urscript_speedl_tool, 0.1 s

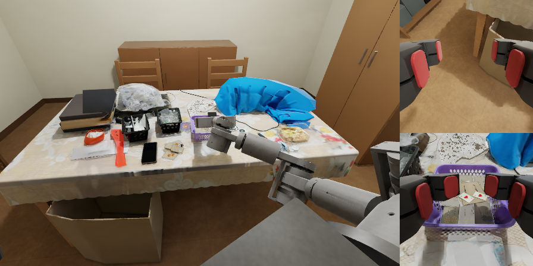R 50 592 936, -8 52 85, 100 0 9, 25. L -705 680 231, -42 69 58, 84 5 55, 106. Base. Head -32 36. Camera 683, 0 59 81, 100 -1 0

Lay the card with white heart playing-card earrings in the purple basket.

speedl(in_tool([-0.035, 0.004, 0.048, 0.00, 0.00, 0.00]), a=5) # right
rq_move(218) # right
speedl(in_tool([0.000, 0.000, 0.000, 0.00, 0.00, 0.00]), a=5) # left
rq_move(0) # left
set_base([0.000, 0.000, 0.00])
set_head([0.00, 0.00])
